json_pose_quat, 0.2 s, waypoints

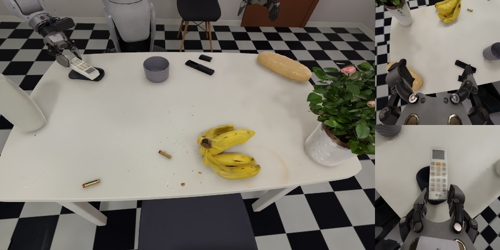R 251 -237 62, 60 46 -65, 65 -76 6, 50. L 355 452 230, 75 -30 -59, -37 -93 1, 121. Camera 990 -12 541, -56 21 -80, 27 96 6
{"right": {"position": [0.251, -0.237, 0.062], "rotation": [0.120, -0.849, -0.324, -0.399], "gripper": 0.050}, "left": {"position": [0.355, 0.452, 0.230], "rotation": [0.088, 0.876, -0.166, 0.445], "gripper": 0.121}}

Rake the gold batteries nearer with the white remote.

{"right": {"position": [0.249, -0.237, 0.068], "rotation": [0.118, -0.847, -0.331, -0.398], "gripper": 0.008}}
